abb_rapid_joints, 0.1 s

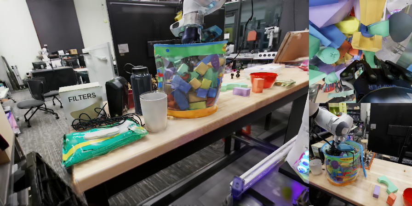R joints 18 -18 -7 -135 22 106 -71, 376 164 186, -24 35 -90, -92 22 33, 34. Camera -81 586 269, 83 -46 -33, -51 -86 -8
MoveAbsJ [18.3,-17.8,-7.3,-135.4,21.8,106.4,-70.9], vmax, fine, tool0;
g_MoveTo 33.8;

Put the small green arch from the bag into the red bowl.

MoveAbsJ [18.3,-17.9,-7.3,-135.1,21.6,106.1,-70.2], vmax, fine, tool0;
g_MoveTo 0.1;
